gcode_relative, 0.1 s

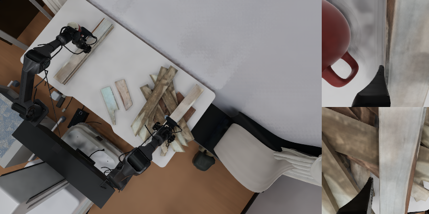R 331 -365 93, 0 0 -100, -6 -100 0, 91. L 465 370 55, -3 1 -100, -3 -100 0, 65. Camera 356 -325 1443, 7 5 -100, 59 -81 0

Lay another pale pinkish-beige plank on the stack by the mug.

T1 G91 G1 X0.1 Y-0.2 Z-4.0 A0.0 B0.0 C0.0 S90.0
T2 G91 G1 X-0.8 Y0.0 Z-2.5 A0.0 B0.0 C0.0 S24.7
